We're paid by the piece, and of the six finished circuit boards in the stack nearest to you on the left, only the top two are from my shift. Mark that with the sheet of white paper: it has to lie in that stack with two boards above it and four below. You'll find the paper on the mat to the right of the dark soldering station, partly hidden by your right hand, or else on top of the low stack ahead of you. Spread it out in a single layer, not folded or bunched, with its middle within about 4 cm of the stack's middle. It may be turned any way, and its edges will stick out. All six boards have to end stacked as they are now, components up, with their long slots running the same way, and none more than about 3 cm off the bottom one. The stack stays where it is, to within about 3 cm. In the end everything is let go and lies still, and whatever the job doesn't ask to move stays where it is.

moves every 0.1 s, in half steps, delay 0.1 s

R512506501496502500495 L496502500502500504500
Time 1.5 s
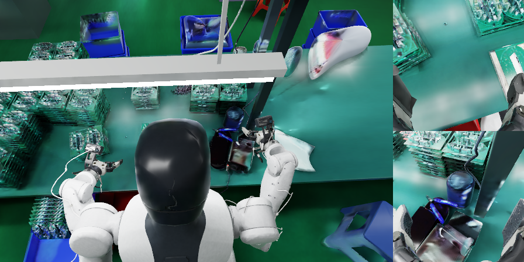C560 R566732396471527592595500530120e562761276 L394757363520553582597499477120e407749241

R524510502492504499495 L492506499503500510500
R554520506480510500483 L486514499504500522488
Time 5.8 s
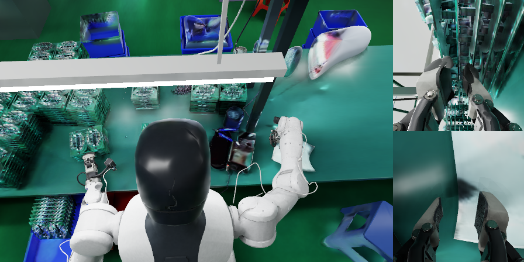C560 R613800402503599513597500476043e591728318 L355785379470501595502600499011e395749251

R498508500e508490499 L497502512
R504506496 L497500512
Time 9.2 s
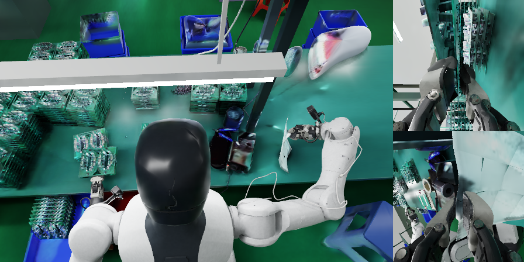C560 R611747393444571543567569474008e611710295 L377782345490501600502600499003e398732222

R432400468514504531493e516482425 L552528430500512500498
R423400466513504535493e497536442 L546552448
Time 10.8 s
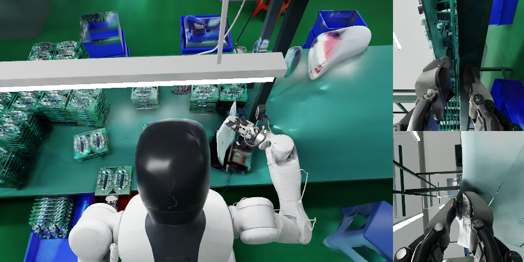C560 R528711388424510564507600493008e592744282 L392803329497502600502600498014e413739223

R366502521
R366502523
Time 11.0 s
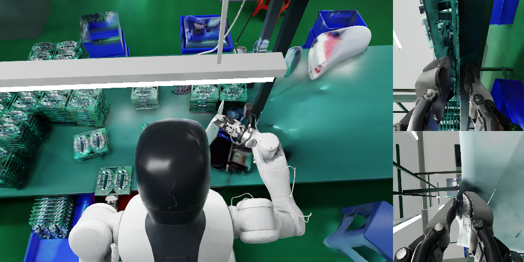C560 R515712391424510564508600494008e588747288 L391803329496501600502600499014e414739223

R366502523
R368504525e436514573
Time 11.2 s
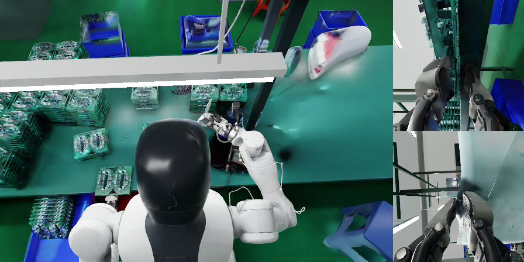C560 R502713393424510564508600494008e582750296 L391803329496501600502600499014e414739224

R368506525e430508571 Le526506502
R369506528 Le528506504
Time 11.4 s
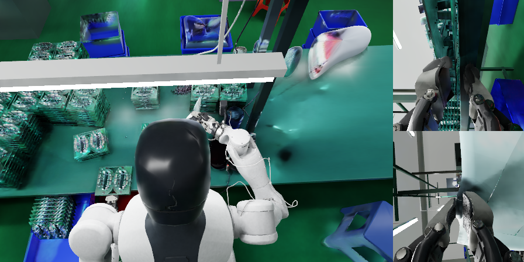C560 R489714396424510564508600494008e575751302 L392803329497501600502600499014e415739224

R369506528
R388504523
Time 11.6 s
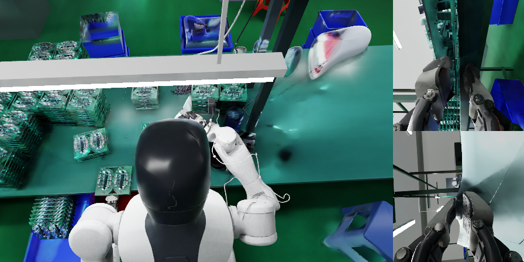C560 R476716399424510564508600494008e567752308 L391803329496501600502600499014e417740224

R404502518
R439500515
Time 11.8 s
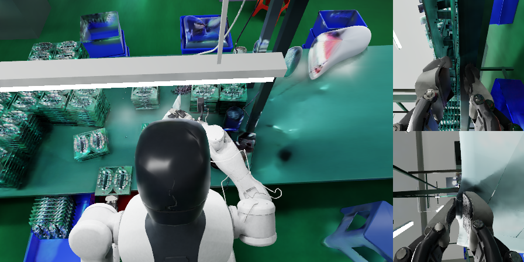C560 R465717401423509563507600494008e560752313 L391803329496501600502600499014e417740224

R459498509 Le524506504
R483496507 Le522506504
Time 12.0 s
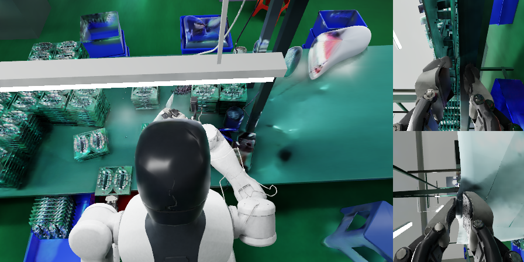C560 R460717402423509563507600494008e556752315 L392803329497502600502600499014e418740224

R494494502
R500494502
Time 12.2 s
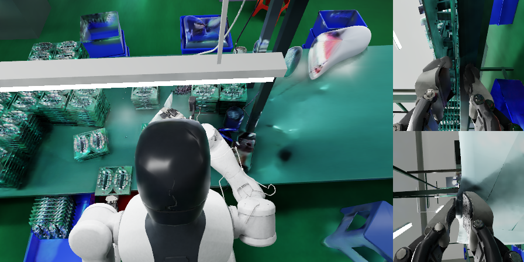C560 R458718403423509563507600494008e554752315 L391803329496501600502600499014e420741224

R502494502
R500496500
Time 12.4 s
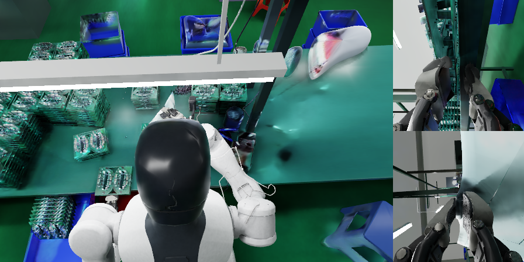C560 R458717403423509563507600494008e554752316 L391803329496501600501600499014e420741224

R500498500
hold
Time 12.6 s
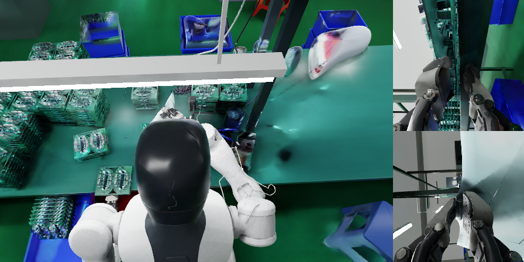C560 R458717403423509563507600495008e554751316 L391803329497501600502600499014e420741224

hold
hold
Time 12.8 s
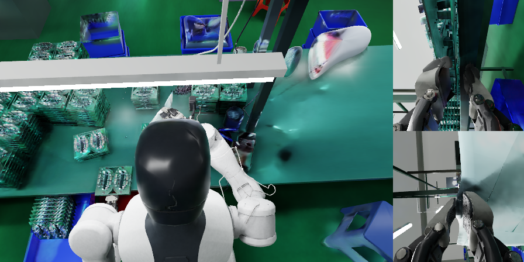C560 R458717403423509563507600495008e554751316 L391803329497501600502600499014e420741225

hold
hold
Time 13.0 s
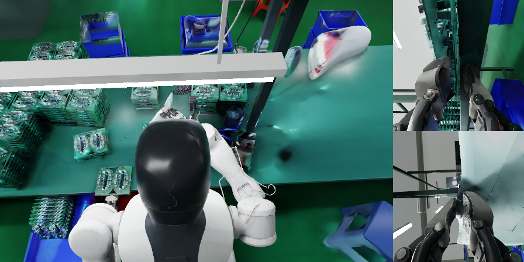C560 R458717403423509563507600495008e554751316 L391803329497501600502600499014e420741225

hold
hold
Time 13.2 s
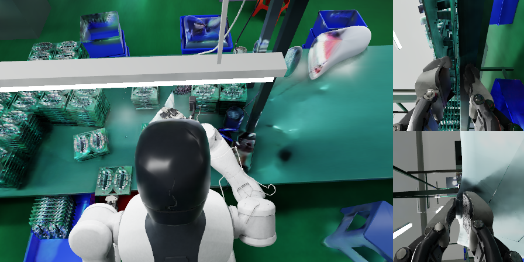C560 R458717403423509563507600495008e554751316 L391803329497501600502600499014e420741225

hold
hold
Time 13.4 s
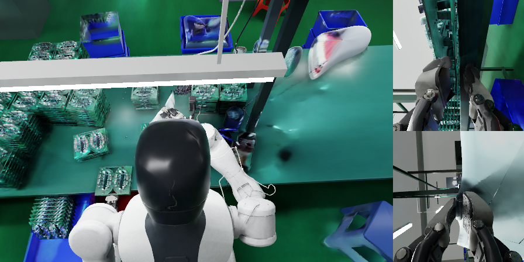C560 R458717403423509563507600495008e554751316 L391803329497501600502600499014e420741225

hold
hold
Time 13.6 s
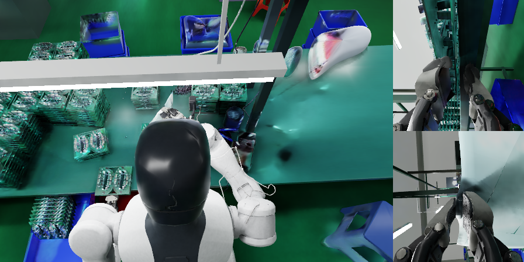C560 R458717403423509563507600495008e554751316 L391803329497501600502600499014e420741225

hold
hold
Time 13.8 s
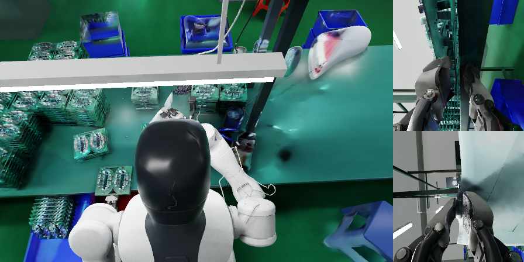C560 R458717403423509563507600495008e554751316 L391803329497501600502600499014e420741225

hold
hold
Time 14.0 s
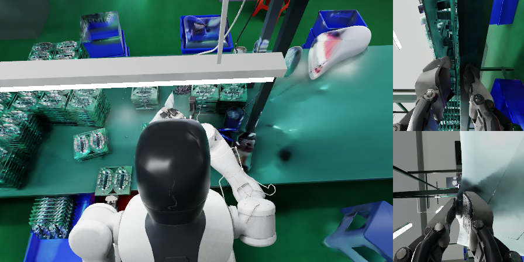C560 R458717403423509563507600495008e554751316 L391803329497501600502600499014e420741225

hold
hold
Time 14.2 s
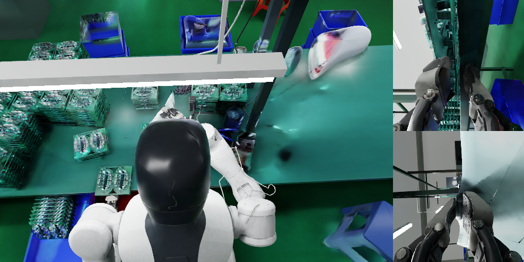C560 R458717403423509563507600495008e554751316 L391803329497501600502600499014e420741225

hold
hold
